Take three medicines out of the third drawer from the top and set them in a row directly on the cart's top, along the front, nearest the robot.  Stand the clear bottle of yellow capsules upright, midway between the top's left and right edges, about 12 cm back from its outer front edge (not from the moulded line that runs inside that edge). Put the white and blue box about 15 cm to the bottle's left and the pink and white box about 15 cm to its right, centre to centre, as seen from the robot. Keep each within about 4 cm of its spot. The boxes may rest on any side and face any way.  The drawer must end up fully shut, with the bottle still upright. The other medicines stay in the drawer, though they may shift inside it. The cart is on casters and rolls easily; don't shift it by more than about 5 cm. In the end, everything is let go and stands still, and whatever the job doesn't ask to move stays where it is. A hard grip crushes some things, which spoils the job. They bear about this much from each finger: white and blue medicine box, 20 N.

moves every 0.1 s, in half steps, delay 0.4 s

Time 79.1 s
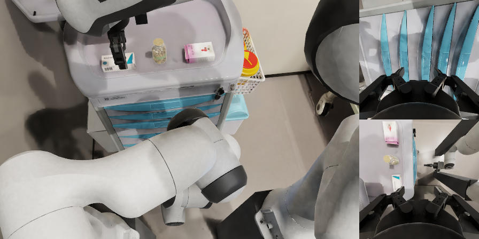C562 R461637370500600500514500401085e546533296 L483769359487521597497402520085e513638300

L497496503
L497498503
hold
hold
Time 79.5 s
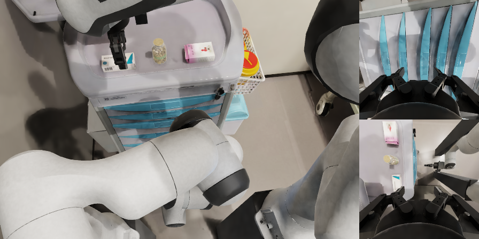C562 R461637370500600500514500401085e546533296 L483768358486520597497402520085e514637299

hold
hold
hold
hold
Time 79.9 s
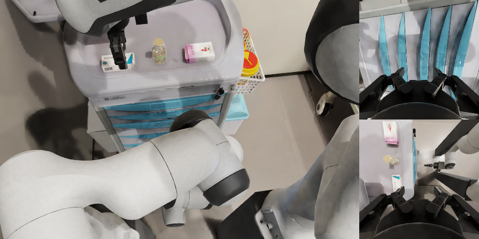C562 R461637370500600500514500401085e546533296 L483767358486520597498402519085e514637299

hold
hold
hold
hold
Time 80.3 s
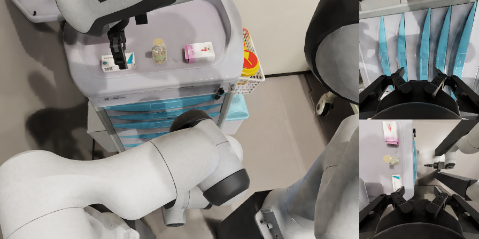C562 R461637370500600500514500401085e546533296 L483767358486519597498402519085e514637299

hold
hold
hold
hold
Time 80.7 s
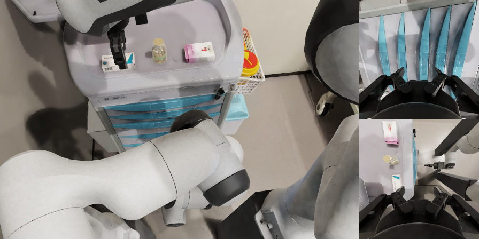C562 R461637370500600500514500401085e546533296 L483767358486519597498402519085e514637299

done
